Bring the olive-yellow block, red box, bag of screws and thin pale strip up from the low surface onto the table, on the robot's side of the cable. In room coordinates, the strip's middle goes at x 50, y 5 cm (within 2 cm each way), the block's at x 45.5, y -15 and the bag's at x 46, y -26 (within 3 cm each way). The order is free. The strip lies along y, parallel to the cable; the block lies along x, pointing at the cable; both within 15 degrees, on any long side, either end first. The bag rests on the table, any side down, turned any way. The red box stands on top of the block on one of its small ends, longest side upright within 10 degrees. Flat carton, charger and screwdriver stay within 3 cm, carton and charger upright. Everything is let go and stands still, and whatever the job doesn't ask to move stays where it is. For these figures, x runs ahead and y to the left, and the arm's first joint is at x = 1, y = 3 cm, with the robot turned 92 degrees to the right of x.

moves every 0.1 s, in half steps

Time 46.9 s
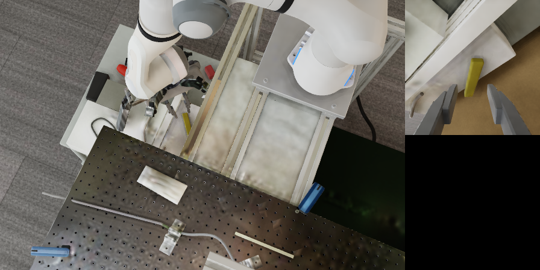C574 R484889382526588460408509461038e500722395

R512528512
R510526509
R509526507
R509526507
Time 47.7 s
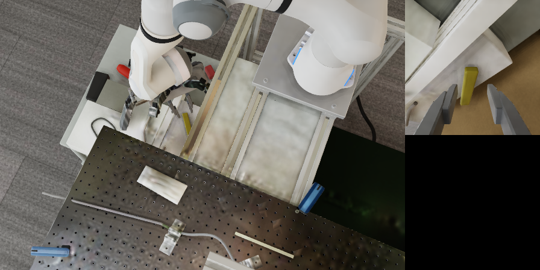C574 R486893383525588461408509462038e501725396

R496498500
R496496500
R499494498
R502496499
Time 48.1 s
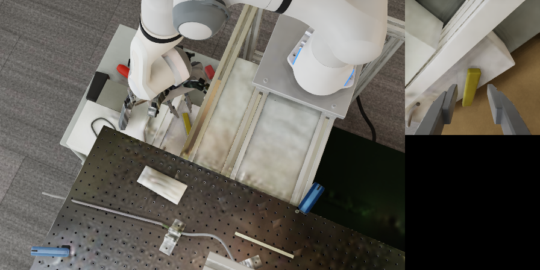C574 R485893383525589461408509463038e501725396

R502496499
R503496501
R503496501
R503496501
R503496501
R503506501
R503516501
R503522501
R503522501
R501528502
R498530501
R496532502
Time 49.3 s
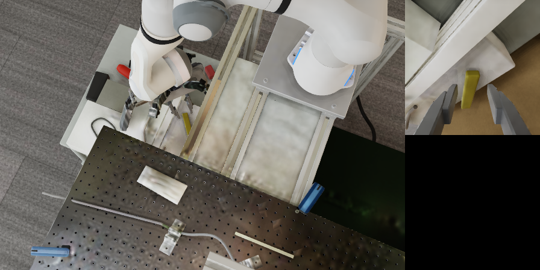C574 R486894383525588461408509463038e501727396

R496532502
R496534502
R496528502
R496522502
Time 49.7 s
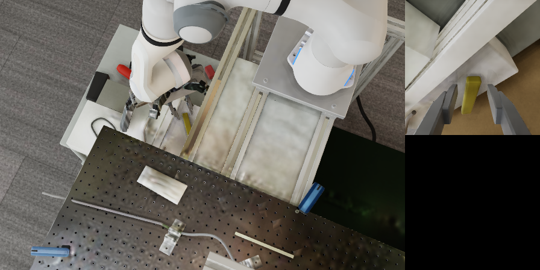C574 R486897383525588460408509463038e501730396

R496518502
R496514502
R499512503
R501508502
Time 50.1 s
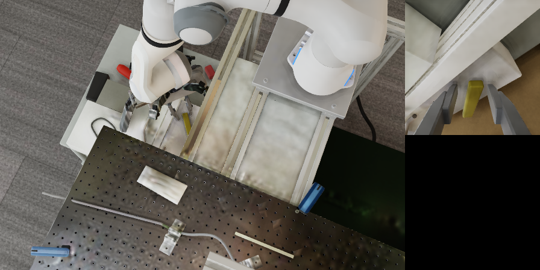C574 R485899383524589460408509463038e501731396

R503504501
hold
hold
R503502501500498500462
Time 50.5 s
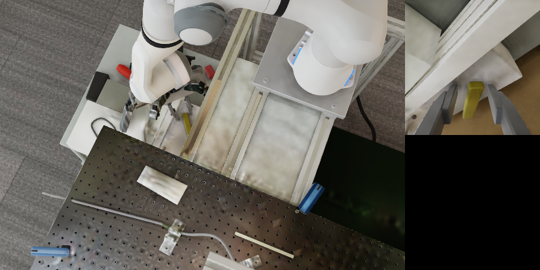C574 R485899383524589460408509463031e501731396

R503502501500498500462
R505502502502498499476
R505500502502498499482
R505500502502498499482
R503500503502498499482
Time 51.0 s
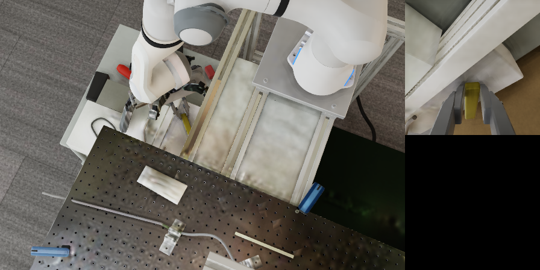C574 R485899383524589460408509463019e501732396

R503488501
R503476501500500500490
R502464499
R502452499
R500434500
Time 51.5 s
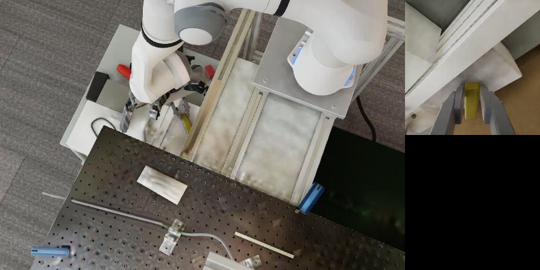C574 R485898383525589461408509462019e501730396

R498420501
R477416508495502493490
R457416512491504484490
R413422527482508469490
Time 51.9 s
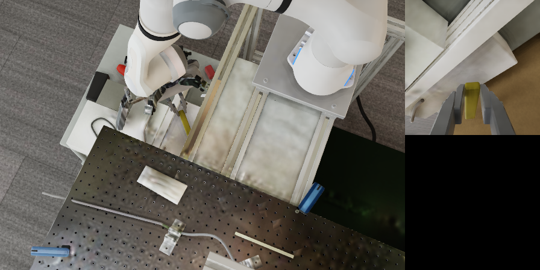C574 R482890384528586457408511462019e501726396

R374432537476512456490
R349438539475516452490
R339450537475518452490
R374452520477522462490e529648553
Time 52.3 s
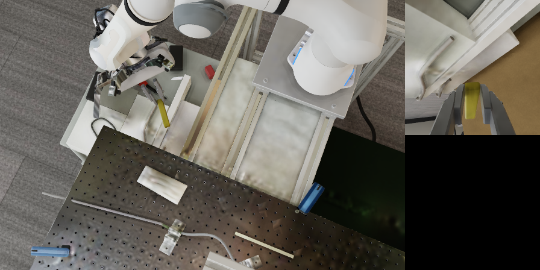C574 R466878388541573446410525464019e501730400

R407448506480524469490e527610547
R458422483489526485490
R495396463495524498490
R510402452498520501490e487354495
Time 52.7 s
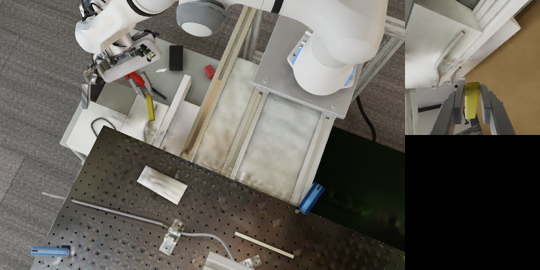C574 R458871391543565437410532472019e504737405

R532372429501522506490e491294480
R533382435501518508490
R558364429505520511490
R577352421506522515490
